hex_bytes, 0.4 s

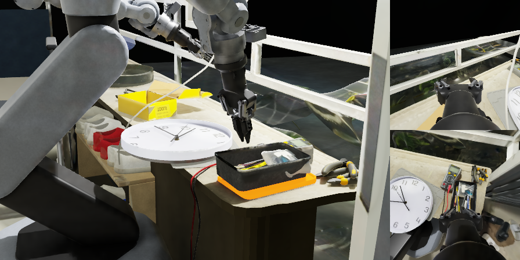R 111 343 1101, 20 97 16, 62 0 -78, 17. L 78 274 1720, 82 57 -1, -2 1 -100, 90. Camera 444, 0 28 96, 100 0 0

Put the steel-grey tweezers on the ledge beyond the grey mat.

7F07E881D8007CF7EAD56800800800800800800000
